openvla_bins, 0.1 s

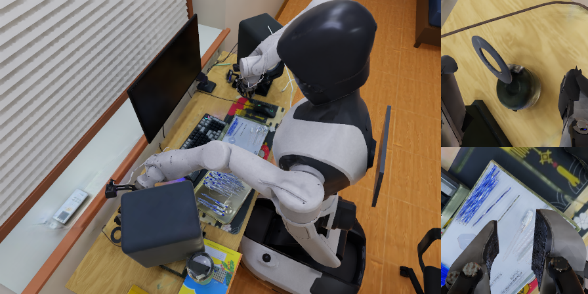R 127 -263 1287, -3 26 97, 97 -21 9, 25. L -404 287 1046, -61 79 6, -34 -33 88, 71. Camera 1132, -1 -56 -83

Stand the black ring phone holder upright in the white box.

128 128 128 128 128 128 56 126 132 129 128 128 128 149
